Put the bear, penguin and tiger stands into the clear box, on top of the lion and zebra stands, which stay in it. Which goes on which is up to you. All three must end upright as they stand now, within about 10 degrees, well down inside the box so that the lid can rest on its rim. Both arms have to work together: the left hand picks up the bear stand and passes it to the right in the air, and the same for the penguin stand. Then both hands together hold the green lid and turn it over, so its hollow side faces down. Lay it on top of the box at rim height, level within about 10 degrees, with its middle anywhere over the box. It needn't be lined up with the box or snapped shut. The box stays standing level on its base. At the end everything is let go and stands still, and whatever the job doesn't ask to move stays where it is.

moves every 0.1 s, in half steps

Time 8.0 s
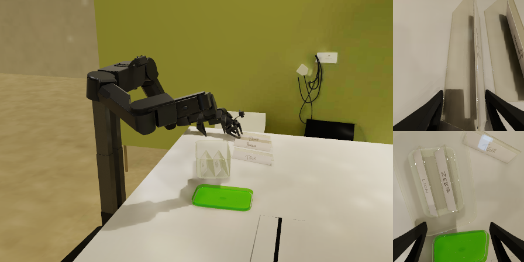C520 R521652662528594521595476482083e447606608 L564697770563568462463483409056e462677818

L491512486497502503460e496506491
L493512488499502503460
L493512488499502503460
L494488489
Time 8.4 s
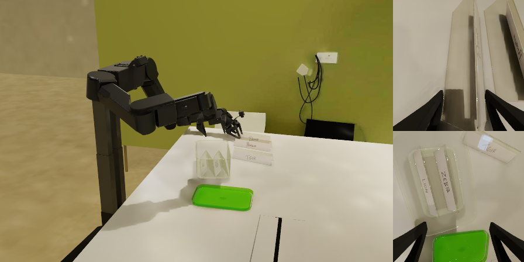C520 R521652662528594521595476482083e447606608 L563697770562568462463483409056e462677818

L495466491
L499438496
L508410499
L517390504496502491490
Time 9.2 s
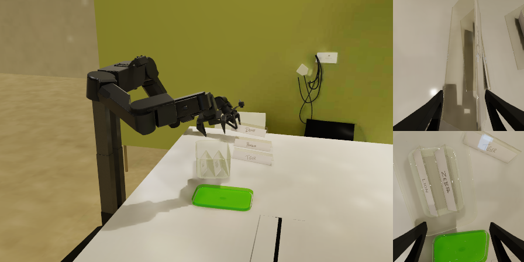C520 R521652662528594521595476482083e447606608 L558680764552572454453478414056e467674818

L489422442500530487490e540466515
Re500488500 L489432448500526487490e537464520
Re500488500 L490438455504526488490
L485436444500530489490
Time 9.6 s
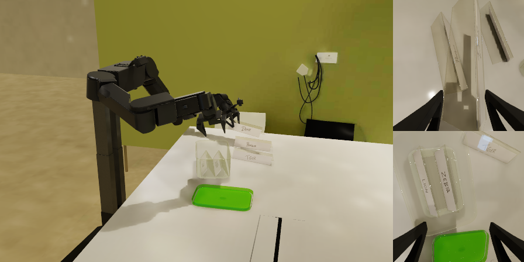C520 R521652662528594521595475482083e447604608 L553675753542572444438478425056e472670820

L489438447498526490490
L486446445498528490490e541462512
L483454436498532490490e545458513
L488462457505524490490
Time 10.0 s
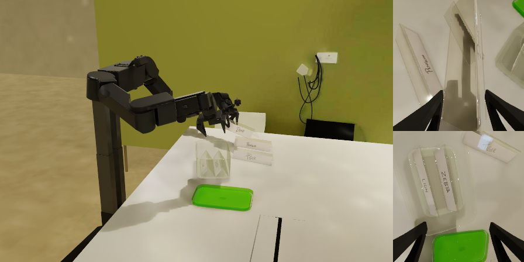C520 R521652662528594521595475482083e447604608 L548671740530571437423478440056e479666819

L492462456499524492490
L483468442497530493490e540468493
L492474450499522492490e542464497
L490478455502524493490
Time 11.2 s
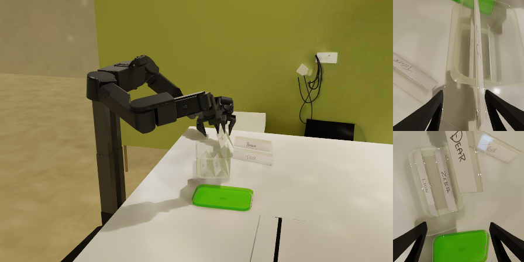C520 R521652662528594521595476482083e447604608 L533670708491570429403479491056e497655806

R501508502 L490472444496522495490e543460467
R500516504 L492478460500522494490
R498520505 L499480462499518496490
R496522508 L493478458497516497490
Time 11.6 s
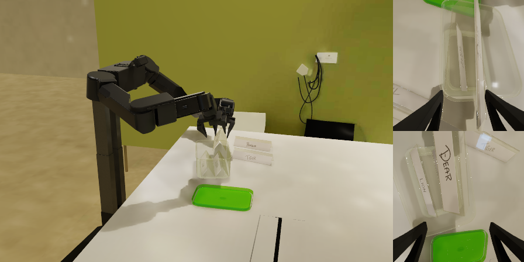C520 R522653662529593520595474482083e447605608 L530670701481570431402479505056e502651800

R496518508 L500474472497508497490e526466484
R496520508 L503472480497508497490e527462492
R497522510 L507476489501510491490
R495526510 L512478491500506494490
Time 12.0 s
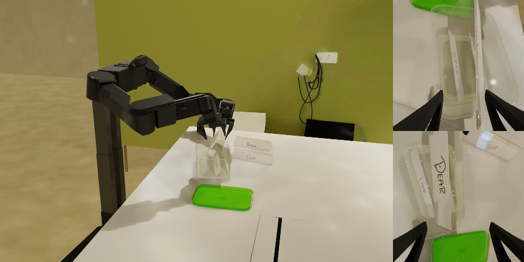C520 R521656662529594520595474481083e447606608 L528669697477570432403479512056e505648796

R496522512 L506478487499506496490
R498518511 L503476480497506497490
R498518511 L500472477496508495490e520470486
R498520511 L500472478496508495490e521466488
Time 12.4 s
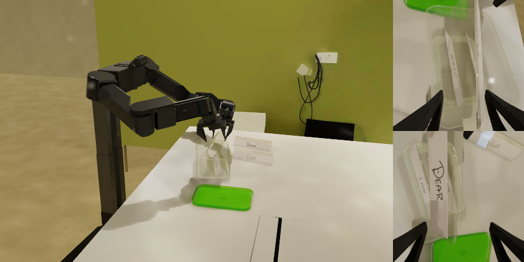C520 R521658662529594520595474481083e447608608 L527670694473570434404478516056e506647794

R498516511 L507474489498506494490
R498512511 L511474496
R498508511 L509476495
R497508510 L506474493496500495490
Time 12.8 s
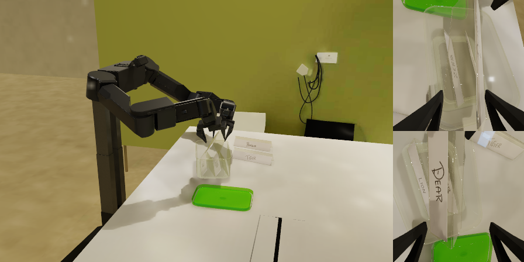C520 R521659662529594520595475481083e447608608 L527670694473570434404478517056e508645794

R497508510 L506474493496500495490
R497508510 L507474495496502495490
R500504506 L507478495498502494490
R502500506 L503484497
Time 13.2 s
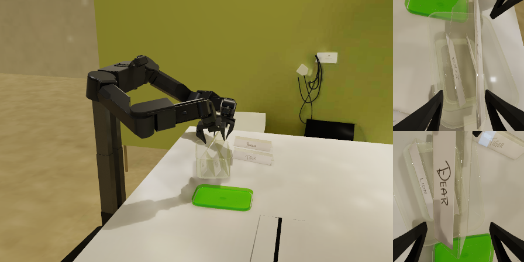C520 R521660662528594520595475481083e447609608 L528667693474570434403480517056e508644793

R502500506 L499494498
R502500506
hold
hold
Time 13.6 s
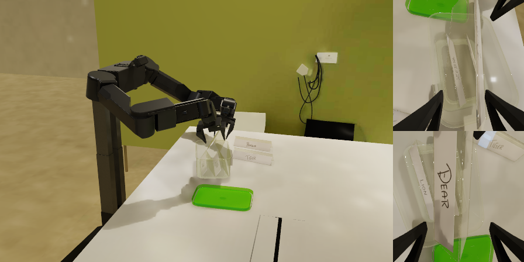C520 R521660663528594520595475481083e447609609 L528667693474570433403481517056e508643793

hold
hold
R498514505
R498524511498502501500
R495528515
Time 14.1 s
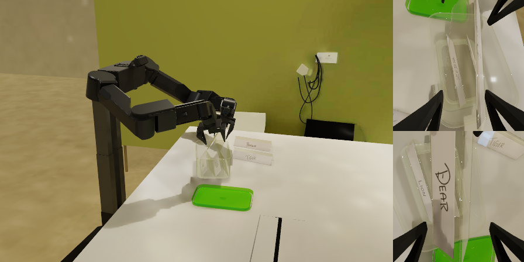C520 R521663664529594520595475480083e447611609 L528667693474570433403481517056e508643793

R494518517
R495514510500500500500
R496516508
R493518509498502501500
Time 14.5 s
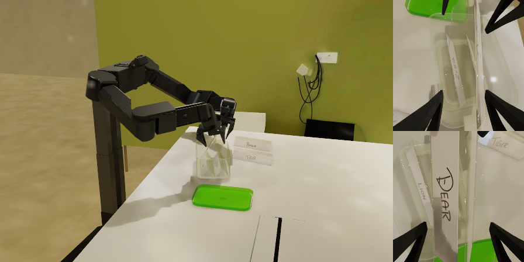C520 R521666665529594519594475478083e448613609 L528667693474570433403481517056e508643793

R494516513
R494514513
R495514510
R496510506499500503485
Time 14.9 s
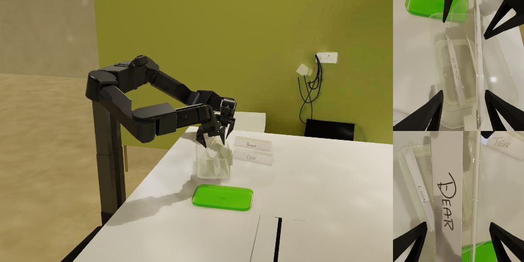C520 R521668666529594518594475478079e448615610 L528667693474570433403481517056e508643793

R495506504499500503485
R495504504500498500494
R494504502
R494504502
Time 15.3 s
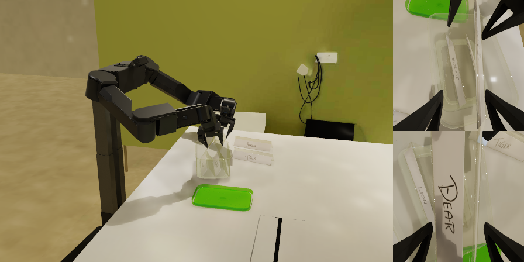C520 R521668667529594519594475478068e448615610 L528667693474570433403481517056e508643793

R496504500
R497502499498500501476
R497502499498500501476
R497500499500500500488
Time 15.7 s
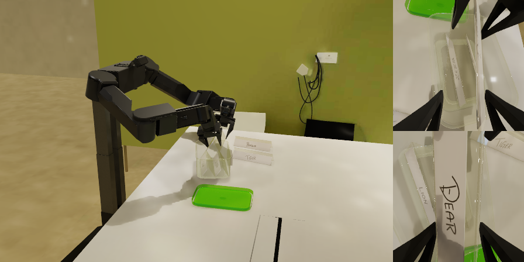C520 R521668667529594518594475479056e449615610 L528667693474570434403481518056e508643793

R497500499500500500489
R499500498500500500489
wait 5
L500498500500500500521
L500500500500500500521
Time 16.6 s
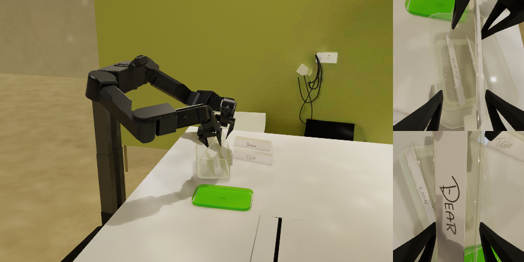C520 R520669667529594518594475479056e449615610 L528667693474570434403481518064e508643793

L500498500500500500519
hold
hold
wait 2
L505492519
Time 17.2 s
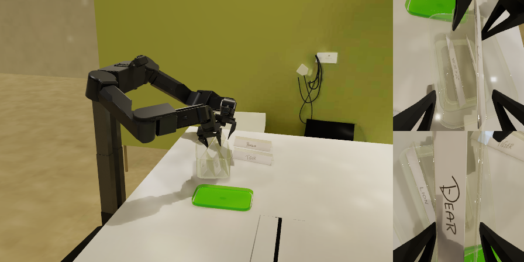C520 R520669667529594518595475479056e449615610 L528666693473570433404480518075e508643794

L508484538
R504500499500496500490 L523484562501488497500
R505500496502490499490 L542484585502478495500
R510498492500492500490 L534492579502480495500
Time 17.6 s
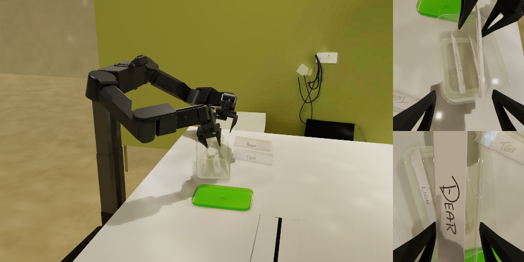C520 R520669667527594520596476483056e449615610 L532661702480570431402483511075e507641802

R515498488501484497490 L526508563503474497500
R520496490502474495490 L520524554506468498500e472504562
R526512490503478497490 L522532564506464498500e467506566
R531532493501482497490 L528526569507464495500
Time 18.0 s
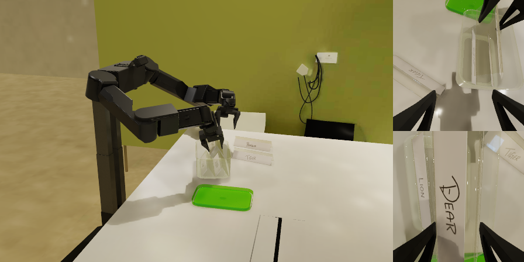C520 R523672665526593525596473500056e450616612 L538661711499571429402486487075e503641812

R522556500503494501490 L521526563506466498500
R511574507 L520522559505466496500
R498558507 L510518545506478498500
R502544506 L511520547506478498500
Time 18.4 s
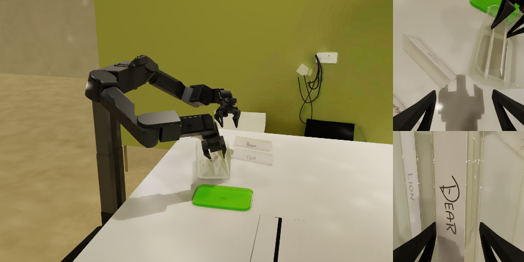C520 R524684664525593525596474502056e452622615 L543663718515571432406488467075e498642819

R508544505 L526520552505466496500
R507544508 L525526566506462498500
R499544509e504532516 L523526568506464498500
R502522506e502522510 L523522562505464496500
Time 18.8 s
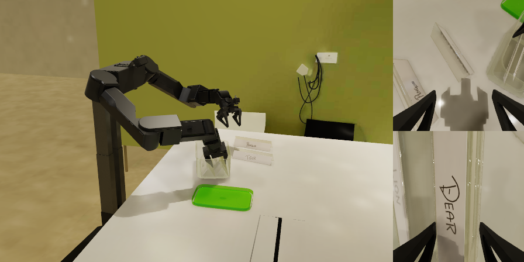C520 R526691664526593525596473501056e452626616 L549665727534572439418492443075e494644823

R501506508 L523522562507464495500
R503500507502498499514 L521522561507464497500
R501500508502498499510 L524522564506464498500e473520514
R500500506501498502506 L523522562505464496500e474522512
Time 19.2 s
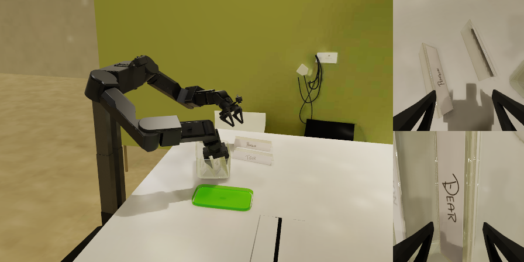C520 R526691664526593526596473501065e452627617 L556666738553571453436497423075e491647825

R497502510 L522526558504462499500
R500480506 L511526541504474500500
R500456504 L506526528504482500500
R503434497 L503526520503486501500
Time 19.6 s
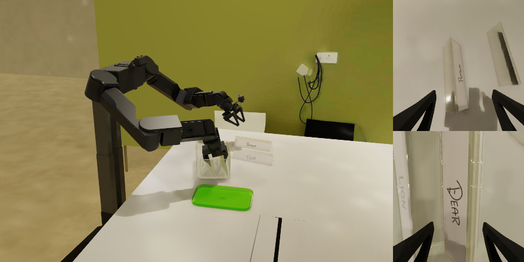C520 R525688666523594527597476501065e453626617 L560668745562570465452499412075e490649826

R508412493 L500530517503490501500
R511410494499498492500 L501530519503490501500
R501416485497502499500 L500532517503492503500
R489420481499506509500 L499534513503494503500
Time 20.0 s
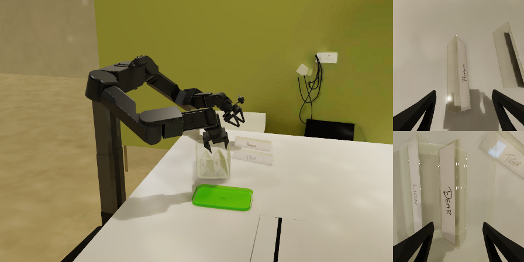C520 R525672668522593529597478499065e454618615 L561669747565569468456500410075e489650825

R492426478495504508500 L498536511503494503500
R481442471496508517519 L499544513504494505500
R467456468498512529519 L499548513502496506500
R469466458494516530510 L499548515504496505500
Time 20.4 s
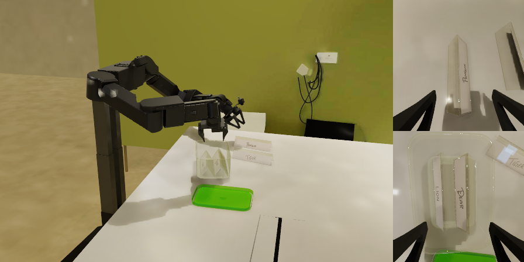C520 R519661668506595530600495495083e455605615 L561672747566569469458500409075e488651825

R478470457493516526500 L497546516505496507500
R482478464494512519500 L499538513504496505500
R486482469495510515500 L498534511504496505500
R486482473497510514500 L496534512504496505500
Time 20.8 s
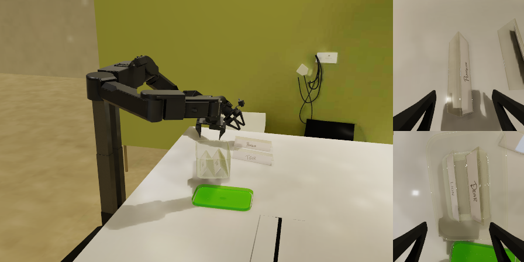C520 R514657665493595529599511489083e456595616 L561674747566569470459499409075e488652825

R490480474496510512500 L496534512504498505500
R493482475497508510500e498450507 L497534514504498505500
R493486477496506508500e499450509 L497534514504496505500
R493482477494506507500 L497532514504496505500
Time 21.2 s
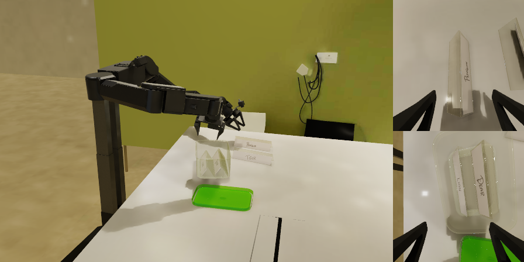C520 R512654662487595530597518484083e456588618 L561675748566569470459499409075e487652825

R494484483498506507500 L496532512504498505500
R493486486498504507500 L496532512504498505500
R497490486e501470508 L497532514504496505500
R502490489e498472507 L496530512504498505500
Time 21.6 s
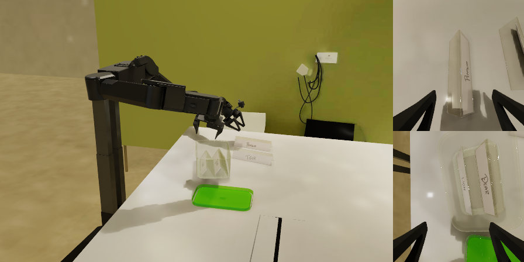C520 R510653661483594531596523482083e456585618 L561675748566569470459499409075e487653825

R503492486 L496528512504498505500
R504494494 L496528512504498505500
R502496495 L496528512504498505500
R503496497 L497522510
